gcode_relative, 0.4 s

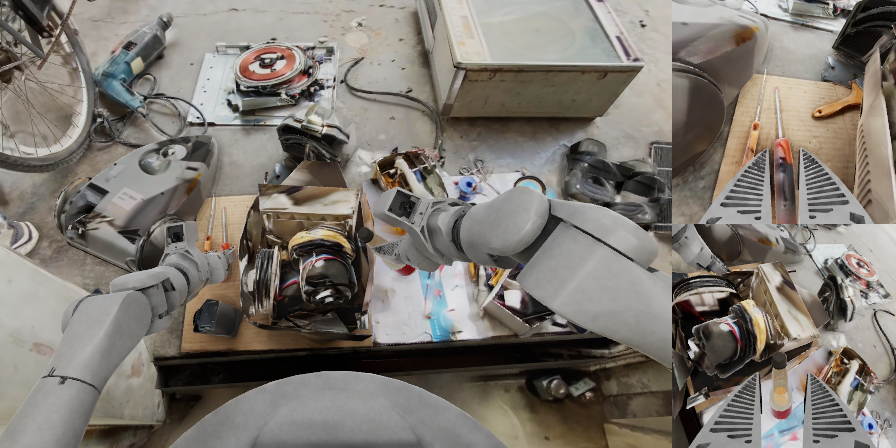R 576 -97 226, 45 28 -85, 84 -45 30, 60. L 629 253 33, 59 -6 -80, 10 -98 15, 37. Camera 260 2 827, 49 -1 -87, -1 -100 0

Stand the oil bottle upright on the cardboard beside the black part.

T1 G91 G1 X2.6 Y1.9 Z-10.1 A0.0 B0.0 C0.0 S61.6
T2 G91 G1 X0.3 Y-0.1 Z9.9 A0.0 B0.0 C0.0 S38.2
